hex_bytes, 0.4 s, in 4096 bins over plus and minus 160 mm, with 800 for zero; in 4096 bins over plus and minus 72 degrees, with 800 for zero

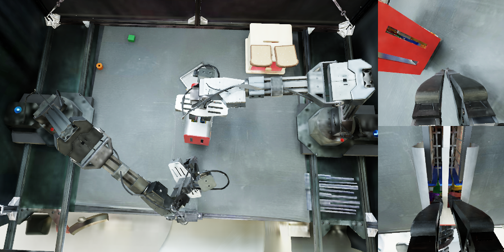R 27 884 264, -3 100 -1, 99 3 -14, 7. L 11 991 148, 36 58 74, 47 57 -67, 0. Camera 1035, -1 97 26, 100 1 0

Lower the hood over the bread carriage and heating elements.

8027FC84B800800800FFF800800800800800800FFF
